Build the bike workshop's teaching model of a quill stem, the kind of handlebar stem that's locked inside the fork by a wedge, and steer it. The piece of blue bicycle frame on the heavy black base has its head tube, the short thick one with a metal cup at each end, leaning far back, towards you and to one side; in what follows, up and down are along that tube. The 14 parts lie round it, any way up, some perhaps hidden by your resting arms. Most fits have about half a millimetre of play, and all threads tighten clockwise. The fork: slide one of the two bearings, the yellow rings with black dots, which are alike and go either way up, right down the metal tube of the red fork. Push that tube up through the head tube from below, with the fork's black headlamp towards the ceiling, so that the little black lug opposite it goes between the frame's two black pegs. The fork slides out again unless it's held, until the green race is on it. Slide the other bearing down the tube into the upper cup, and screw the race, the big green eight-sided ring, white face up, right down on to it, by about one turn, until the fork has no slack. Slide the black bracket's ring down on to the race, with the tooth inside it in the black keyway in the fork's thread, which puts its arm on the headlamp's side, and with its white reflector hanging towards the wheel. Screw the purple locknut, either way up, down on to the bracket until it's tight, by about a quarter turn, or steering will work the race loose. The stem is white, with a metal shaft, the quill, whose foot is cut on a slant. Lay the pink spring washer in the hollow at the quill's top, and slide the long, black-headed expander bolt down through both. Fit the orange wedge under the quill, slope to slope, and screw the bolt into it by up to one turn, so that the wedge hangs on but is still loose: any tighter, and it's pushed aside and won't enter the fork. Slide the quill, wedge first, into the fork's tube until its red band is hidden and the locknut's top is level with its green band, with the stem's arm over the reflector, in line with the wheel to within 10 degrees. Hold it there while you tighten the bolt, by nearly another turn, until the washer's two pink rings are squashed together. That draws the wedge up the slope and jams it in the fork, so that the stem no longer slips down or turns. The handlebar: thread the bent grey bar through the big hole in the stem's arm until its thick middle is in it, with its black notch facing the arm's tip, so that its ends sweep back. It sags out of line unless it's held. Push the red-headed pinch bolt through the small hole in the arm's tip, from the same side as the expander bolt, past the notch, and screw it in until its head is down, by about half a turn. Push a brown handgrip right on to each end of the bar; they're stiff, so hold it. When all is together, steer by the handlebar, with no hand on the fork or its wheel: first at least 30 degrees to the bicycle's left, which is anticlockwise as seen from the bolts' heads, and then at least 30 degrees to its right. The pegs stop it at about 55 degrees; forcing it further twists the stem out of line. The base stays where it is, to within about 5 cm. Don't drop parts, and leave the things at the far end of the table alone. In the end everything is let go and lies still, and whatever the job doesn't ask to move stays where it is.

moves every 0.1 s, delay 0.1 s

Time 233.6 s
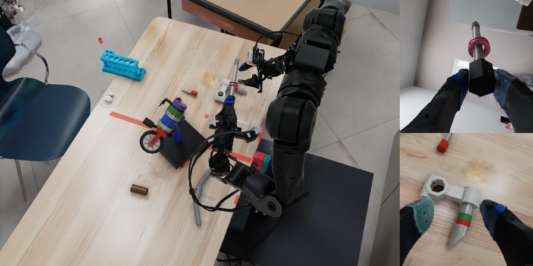C556 R534788502423559524519485597043e600712506 L521744446517472595506596527021e550740362

R505541515487523489500
R501523510493513495500
R498505505499504500500e502507495
R498499503
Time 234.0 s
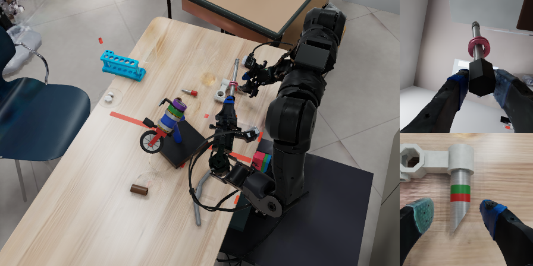C556 R535798506434568532537493593043e599718502 L521744446517472595506596527021e550740362

hold
hold
hold
hold
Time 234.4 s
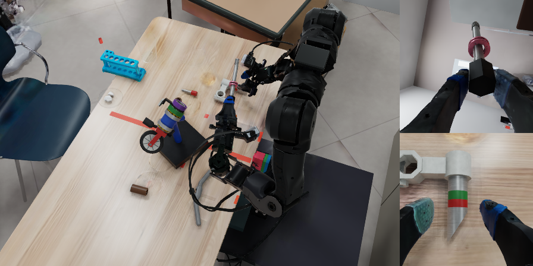C556 R535798506434568532537493592043e599720501 L521744446517472595506596527021e550740362

R497507502
R494514503500501501500
R492514503
R494508503
R495506503
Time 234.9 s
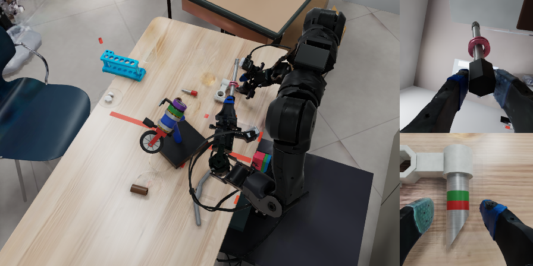C556 R533803507434568532539494592043e597723499 L521744446517472595506596527021e550740362

R496507502
R495507501
R496506501
R497504501e500506494
